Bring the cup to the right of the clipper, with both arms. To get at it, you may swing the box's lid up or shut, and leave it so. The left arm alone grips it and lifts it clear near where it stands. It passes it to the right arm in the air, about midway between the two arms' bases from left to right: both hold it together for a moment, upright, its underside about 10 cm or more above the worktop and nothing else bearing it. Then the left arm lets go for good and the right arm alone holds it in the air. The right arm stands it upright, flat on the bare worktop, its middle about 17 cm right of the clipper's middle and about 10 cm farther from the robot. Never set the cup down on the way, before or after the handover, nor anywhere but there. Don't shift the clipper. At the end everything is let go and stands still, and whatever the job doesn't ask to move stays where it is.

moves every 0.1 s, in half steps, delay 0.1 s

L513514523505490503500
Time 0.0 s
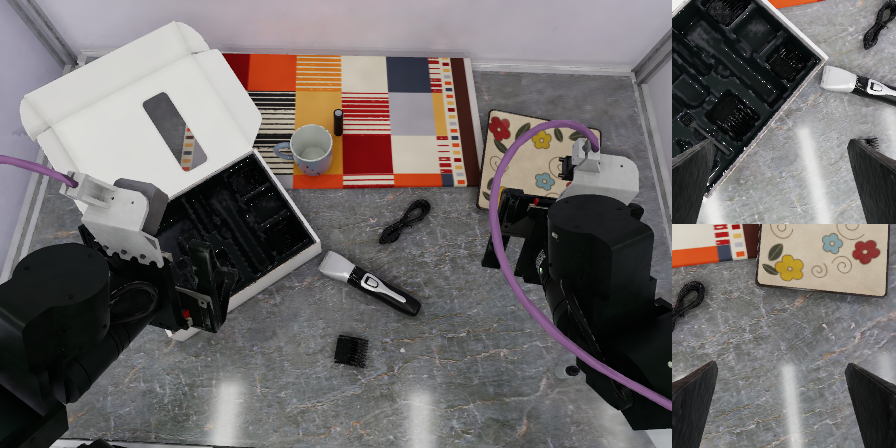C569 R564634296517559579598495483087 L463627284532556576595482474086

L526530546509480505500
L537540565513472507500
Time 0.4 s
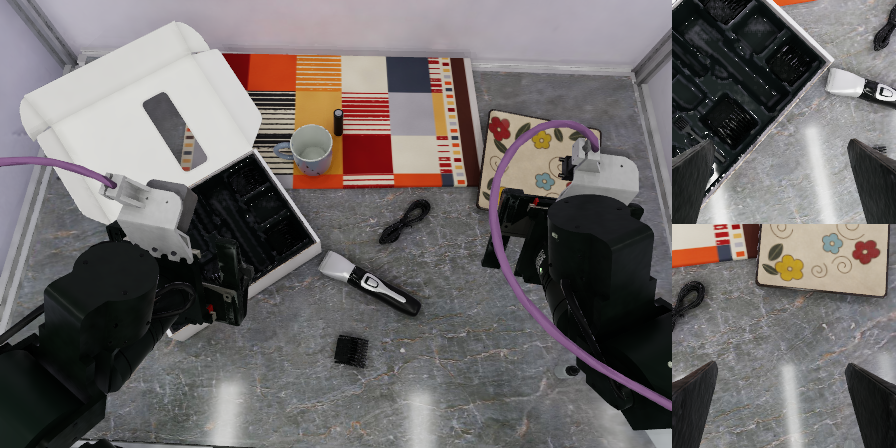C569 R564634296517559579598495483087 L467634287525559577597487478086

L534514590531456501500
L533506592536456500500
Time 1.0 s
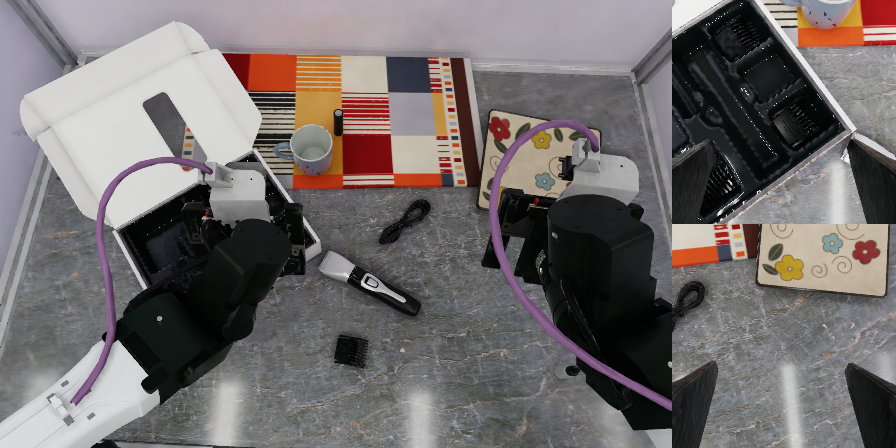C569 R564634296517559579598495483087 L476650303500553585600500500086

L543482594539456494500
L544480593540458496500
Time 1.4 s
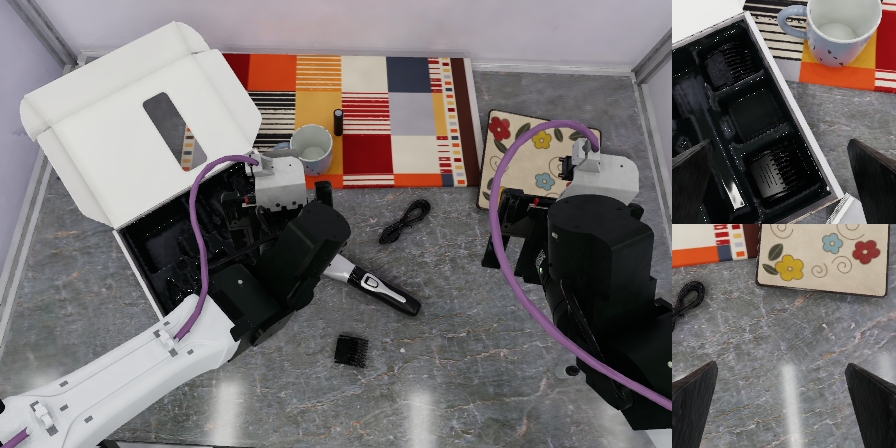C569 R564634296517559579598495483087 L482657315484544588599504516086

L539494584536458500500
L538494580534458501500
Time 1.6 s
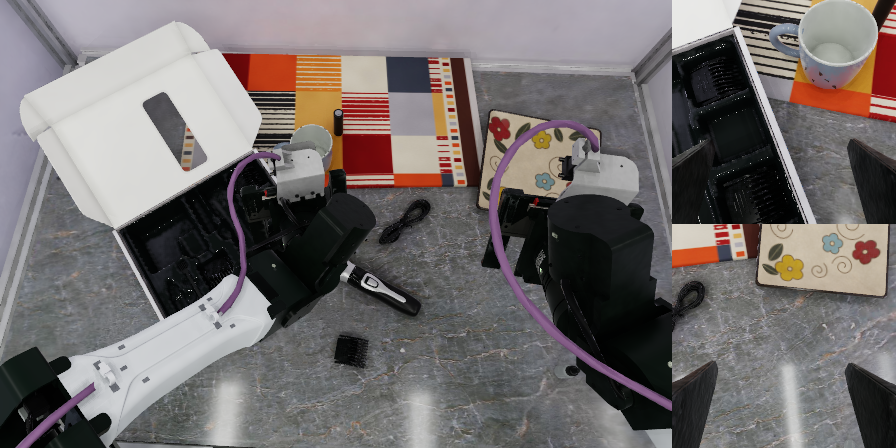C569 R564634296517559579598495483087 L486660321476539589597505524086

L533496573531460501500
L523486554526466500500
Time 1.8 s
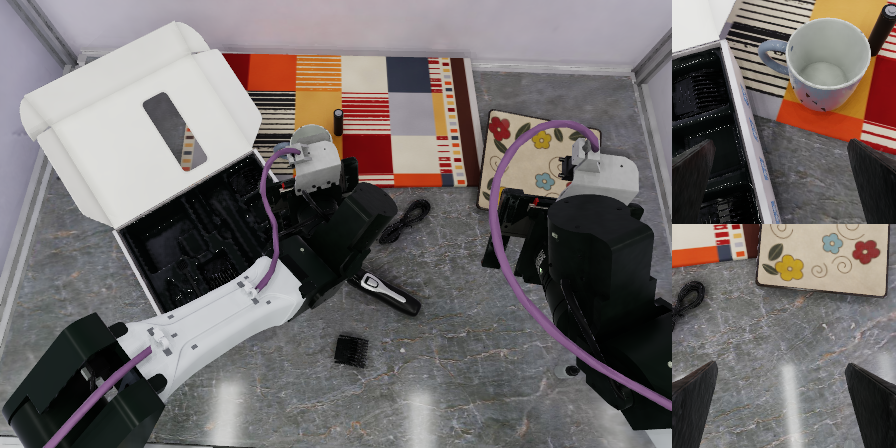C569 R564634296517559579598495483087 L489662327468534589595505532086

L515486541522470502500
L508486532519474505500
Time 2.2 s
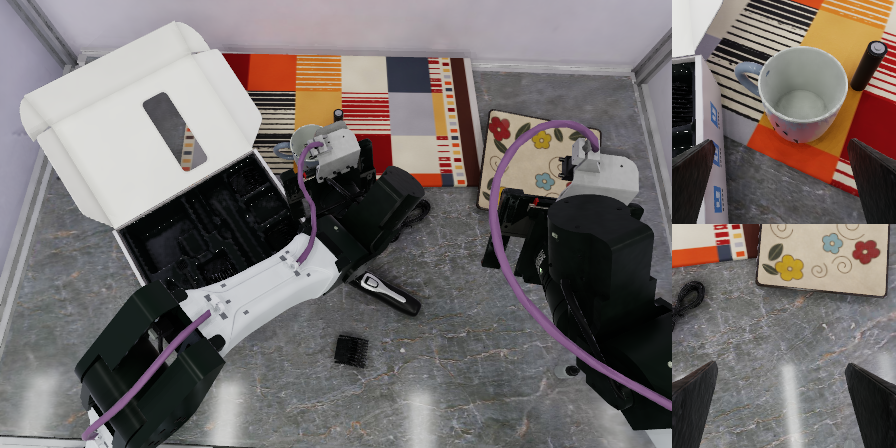C569 R564634296517559579598495483087 L494664334458526587590501543086

L505494519511480507500
L503488513511482507500
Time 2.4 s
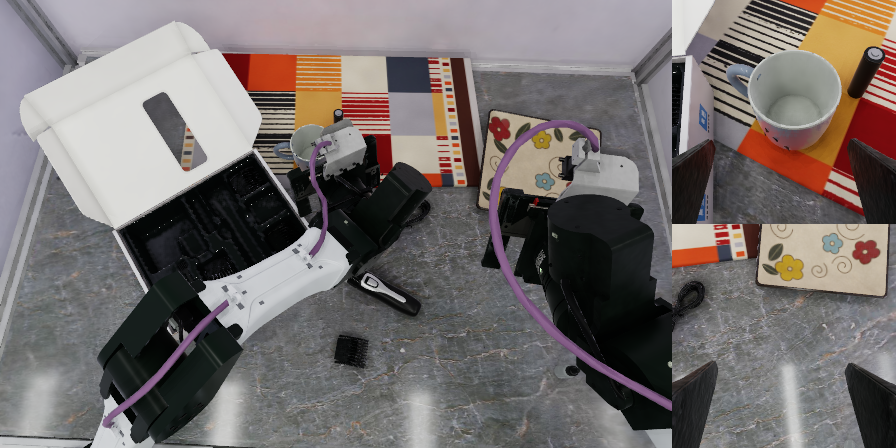C569 R564634296517559579598495483087 L495666336455524586589501546086

L502486512509484505500
L500488510509486505500
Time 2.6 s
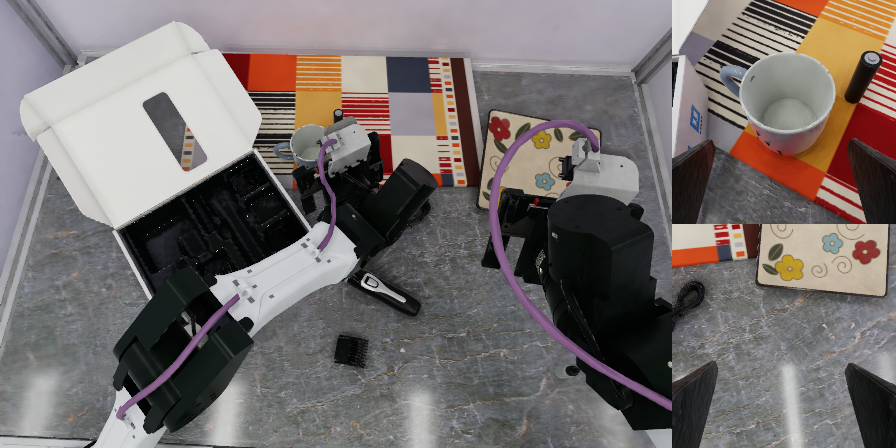C569 R564634296517559579598495483087 L496667338453523585587501549086

L502488512509486505500
L500490510509486508500
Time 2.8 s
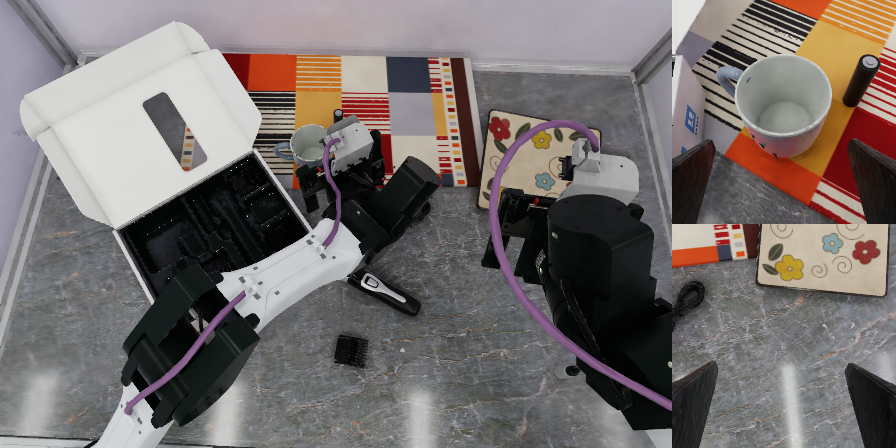C569 R564634296517559579598495483087 L496667339451522584587501550086

L498486507508488507500
L496484501508490507500
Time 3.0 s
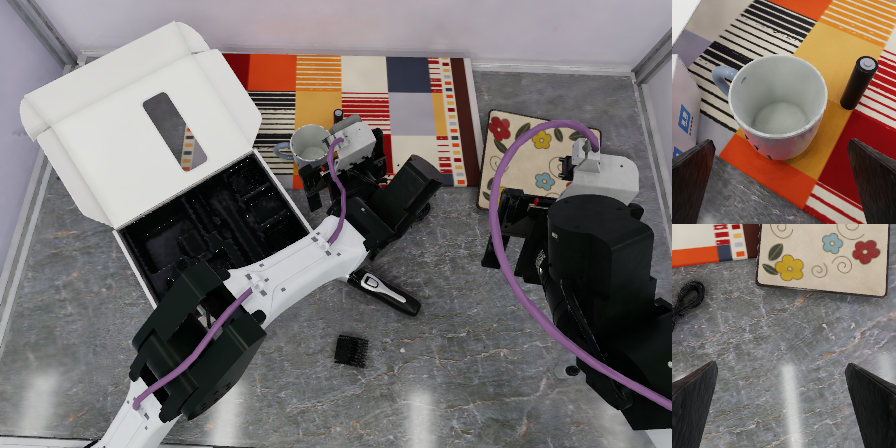C569 R564634296517559579598495483087 L497668340449521584586501552086

L492480496505492506500
L493478498507494505500
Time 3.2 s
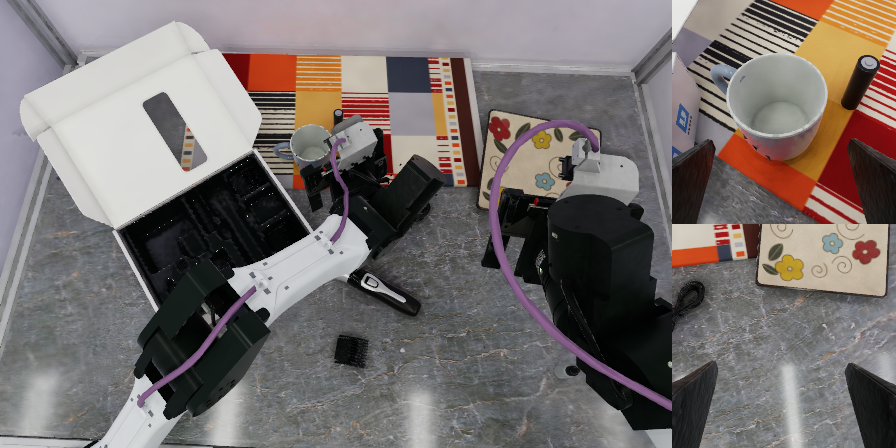C569 R564634296517559579598495483087 L497668340449521583585501552086

L496478498507494505500
L497478500507494505500
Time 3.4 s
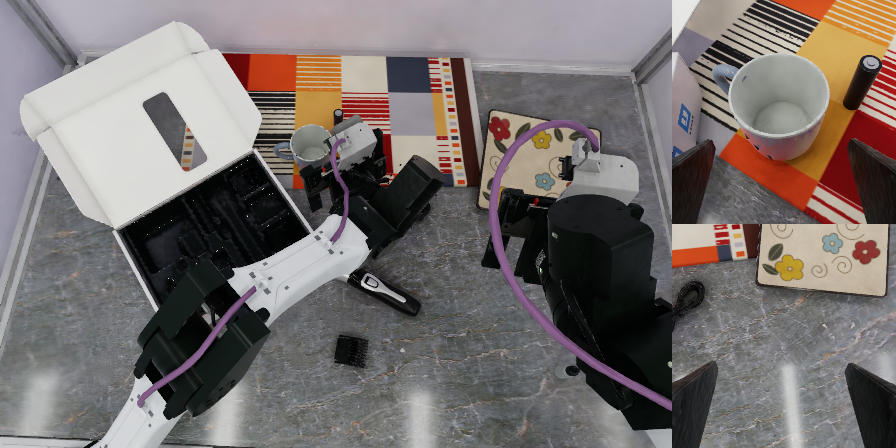C569 R564634296517559579598495483087 L497668340448521583585501553086

L497478500505494503500
L500484500504496502500
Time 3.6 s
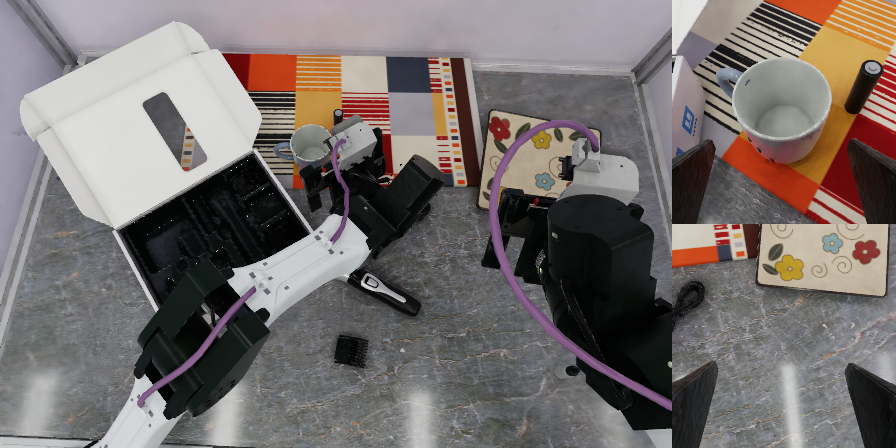C569 R564634296517559579598495483087 L496667340447519583584501554086

L499494498
L497506497
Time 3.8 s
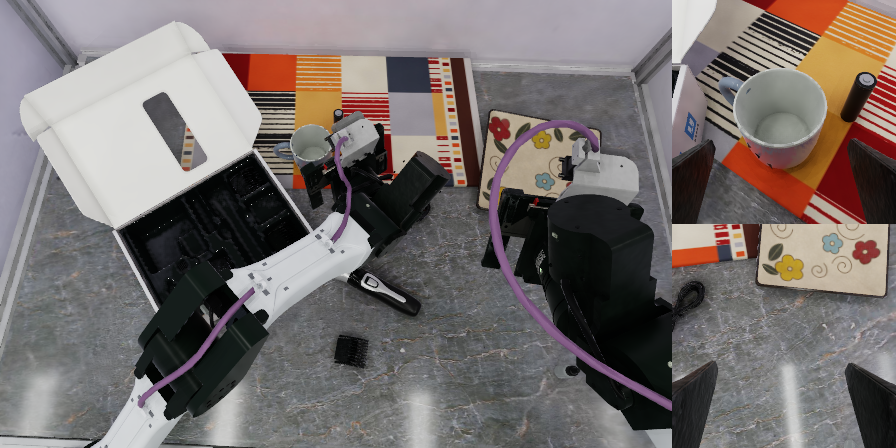C569 R564634296517559579598495483087 L497665340446518582584500555086

L499508498
L499508498
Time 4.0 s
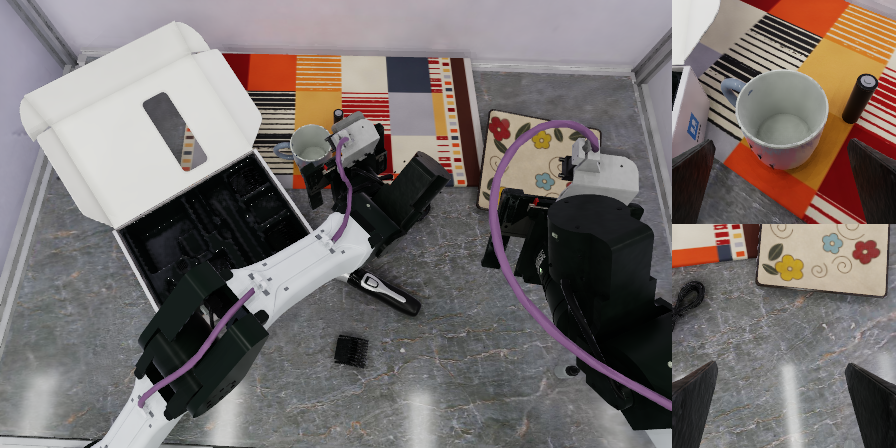C569 R564634296517559579598495483087 L496665340446517582583501555086

L500506500
L500504500
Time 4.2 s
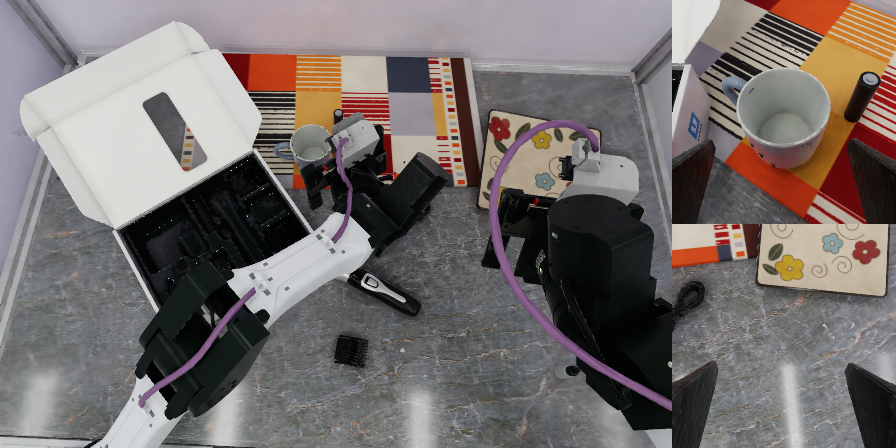C569 R564634296517559579598495483087 L496665340445517582583501555086

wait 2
L491524515
L486542527
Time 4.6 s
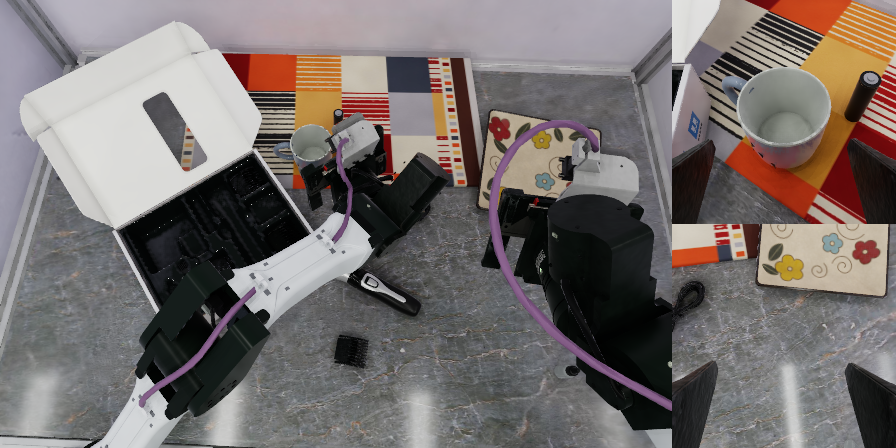C569 R564634296517559579598495483087 L496665340445517582583501555086

L481556533
L483552527
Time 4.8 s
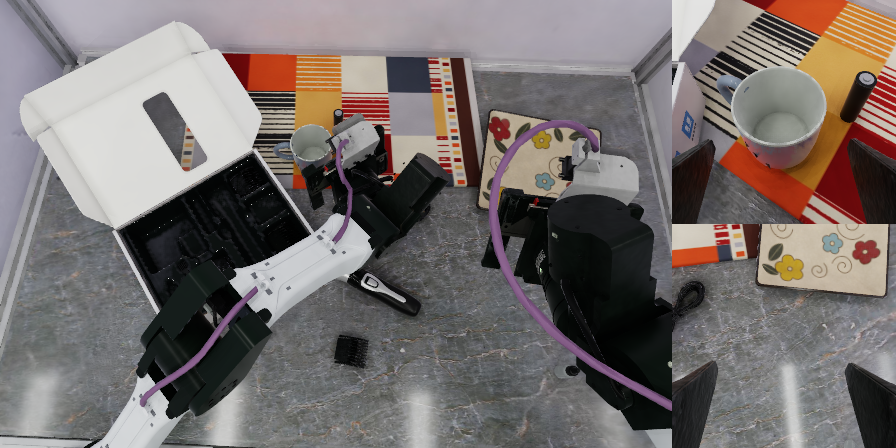C569 R564634296517559579598495483087 L497667341446517582584500555086

L478546530
L481532531
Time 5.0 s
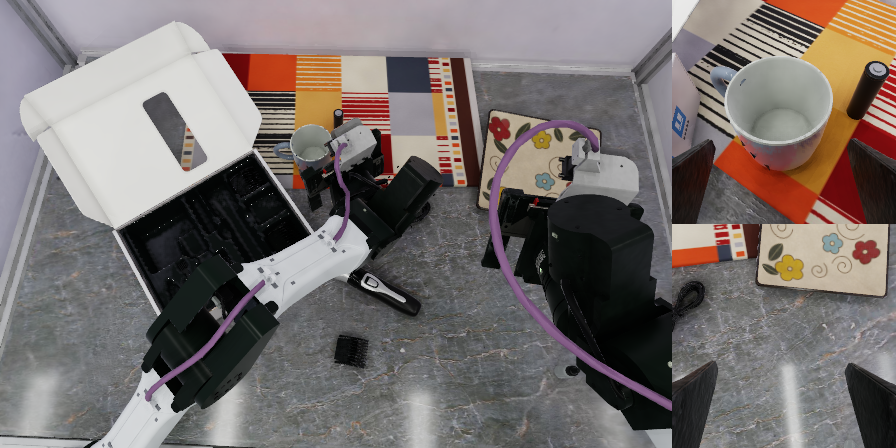C569 R564634296517559579598495483087 L495671342445517582583501555086

L484528528
L484530525
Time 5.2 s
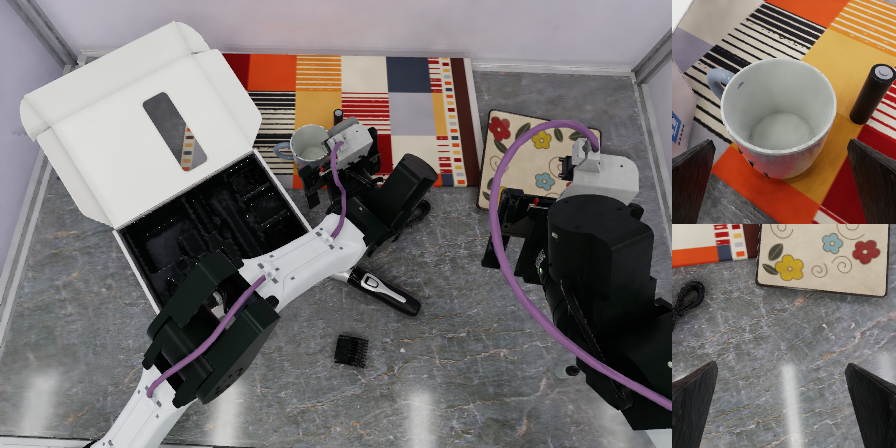C569 R564634296517559579598495483087 L494672344445516582583500556086

L486532521
L488532520496504501500
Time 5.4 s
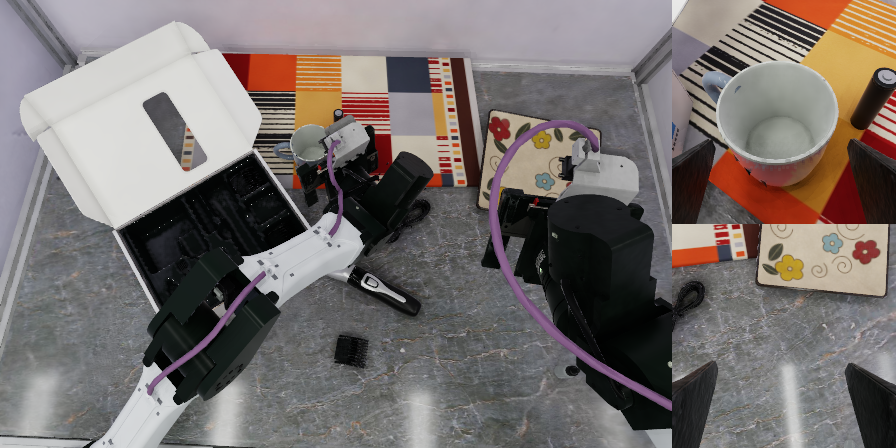C569 R564634296517559579598495483087 L494674345445516582583500556086

L487530518496504501500
L487528518496504501500
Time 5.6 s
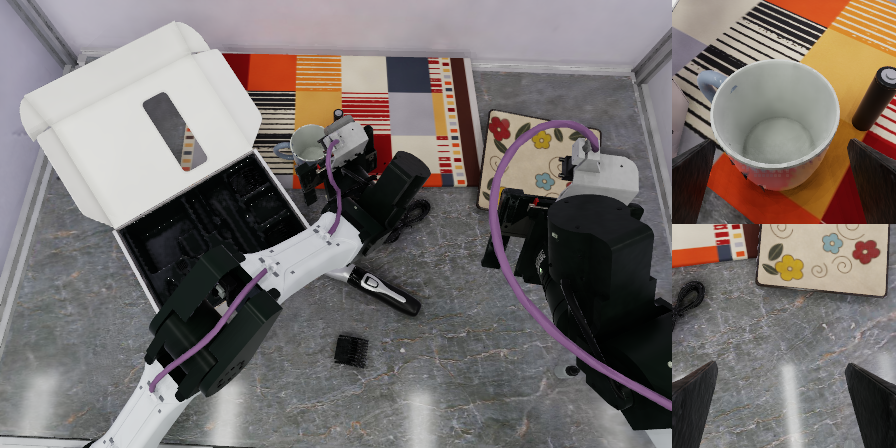C569 R564634296517559579598495483087 L493675346445516582583500556086

L485526517496504501500
L487522516
